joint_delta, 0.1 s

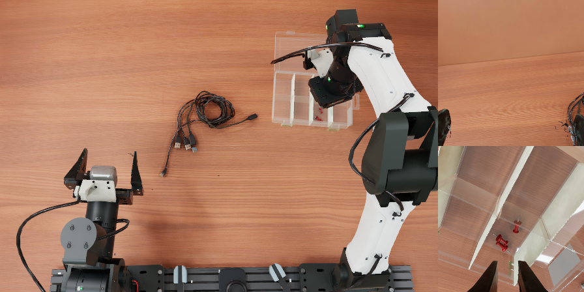R joints 3 122 99 -69 0 -18, 399 -231 68, -5 0 -100, 35 -94 -2, 16. L joints -3 0 0 -5 0 7, 244 240 173, 100 -3 -9, -4 -99 -13, 93. Camera 43 19 881, 30 1 -96, -1 -100 -1

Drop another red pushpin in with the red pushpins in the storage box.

R448439443513502430499
